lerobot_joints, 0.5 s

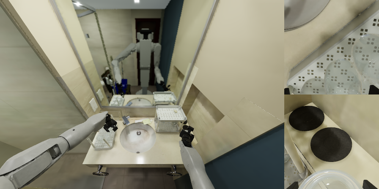R joints 9 -4 -3 90 -22 -16 -36, 549 -383 192, 69 -53 -50, -61 -79 0, 58. L joints 44 50 -69 -68 -29 -19 63, 599 386 180, 0 -3 -100, -79 61 -2, 74. Torso joints -47. Base. Camera 153 61 983, 79 1 -61, 0 -100 0
{"right_j1.pos": 8.7, "right_j2.pos": -4.5, "right_j3.pos": -2.8, "right_j4.pos": 90.3, "right_j5.pos": -22.4, "right_j6.pos": -16.0, "right_j7.pos": -36.2, "right_grip.pos": 65, "left_j1.pos": 44.1, "left_j2.pos": 49.6, "left_j3.pos": -69.0, "left_j4.pos": -67.6, "left_j5.pos": -29.2, "left_j6.pos": -18.7, "left_j7.pos": 62.5, "left_grip.pos": 83, "t1.pos": -47.0, "forward.pos": 0.0, "left.pos": 0.0, "turn_left.pos": 0.0}

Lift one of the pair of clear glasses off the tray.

{"right_j1.pos": 8.7, "right_j2.pos": -5.0, "right_j3.pos": -2.3, "right_j4.pos": 90.3, "right_j5.pos": -23.0, "right_j6.pos": -15.9, "right_j7.pos": -36.4, "right_grip.pos": 51, "left_j1.pos": 42.5, "left_j2.pos": 52.7, "left_j3.pos": -69.4, "left_j4.pos": -68.7, "left_j5.pos": -30.3, "left_j6.pos": -19.3, "left_j7.pos": 60.1, "left_grip.pos": 83, "t1.pos": -47.0, "forward.pos": -0.3, "left.pos": 0.0, "turn_left.pos": 0.0}
